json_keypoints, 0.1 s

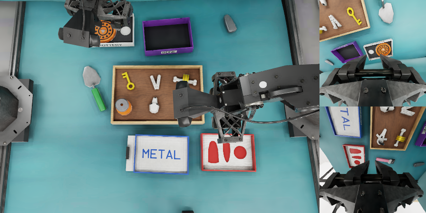R -37 -149 120, -1 0 -100, 100 2 -1, 19. L 211 130 121, 5 -5 -100, 24 97 -4, 47. Camera -128 -3 673, 20 0 -98, -2 -100 0
{"right": {"points": [-35.5, -149.5, 240.2, -56.4, -149.6, 120.5, -17.8, -149.0, 120.0]}, "left": {"points": [205.8, 136.1, 241.0, 219.5, 162.3, 119.9, 203.1, 97.2, 122.6]}}

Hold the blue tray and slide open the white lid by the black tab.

{"right": {"points": [-50.7, -125.0, 230.7, -71.2, -123.8, 110.9, -33.2, -123.7, 110.4]}, "left": {"points": [179.5, 136.0, 242.2, 197.5, 161.5, 121.4, 175.3, 96.9, 123.8]}}
